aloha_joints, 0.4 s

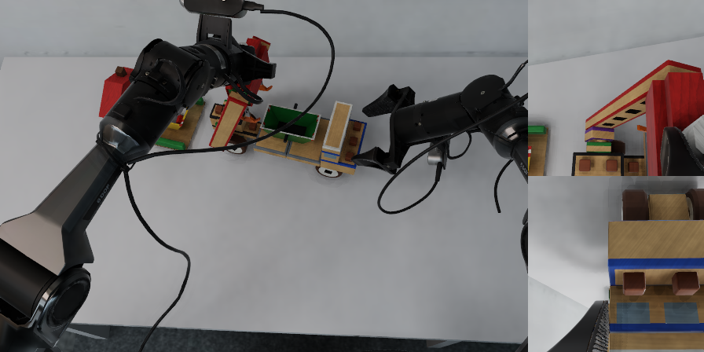R joints 3 110 -77 53 57 81, 406 -135 123, 19 68 -71, -96 27 0, 94. L joints -29 104 -101 8 46 -19, 463 66 267, 65 -26 -72, -28 -95 9, 21. Camera 1 -6 849, 41 6 -91, 1 -100 -6
[-0.511, 1.820, -1.761, 0.142, 0.809, -0.336, 0.21, 0.050, 1.925, -1.336, 0.919, 1.002, 1.408, 0.94]

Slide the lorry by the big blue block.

[-0.511, 1.820, -1.761, 0.142, 0.809, -0.336, 0.00, 0.077, 1.953, -1.334, 0.948, 0.973, 1.380, 0.95]
